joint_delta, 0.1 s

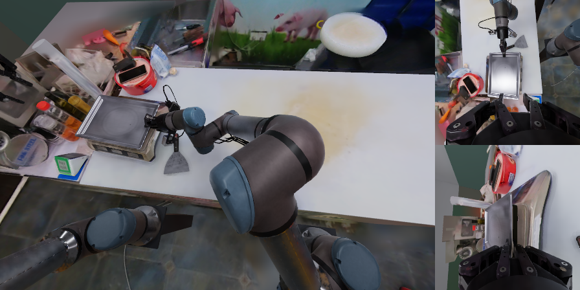R joints 131 -44 91 -190 -55 245, 417 398 122, 10 87 -49, -3 -49 -87, 9. L joints 112 -107 92 -85 -96 -62, 329 605 430, 20 -2 -98, -98 8 -20, 51. Camera 78 -10 752, 39 11 -91, 12 -99 -7

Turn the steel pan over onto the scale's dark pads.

R502509502488498501491 L500500500500500500499
